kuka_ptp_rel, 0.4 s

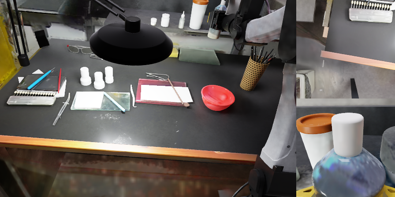R joints -12 115 83 25 -11 -1, 598 -410 252, 99 -3 -12, -3 -100 -1, 45. L joints 13 78 97 -84 6 13, 276 359 303, 45 0 -89, -1 -100 -1, 94. Camera -145 3 484, 75 -17 -63, -16 -98 8

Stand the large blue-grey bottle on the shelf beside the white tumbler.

R: PTP_REL {A1 -0.33, A2 11.49, A3 24.04, A4 -12.40, A5 8.73, A6 1.43}
R: GRIP(35.2)
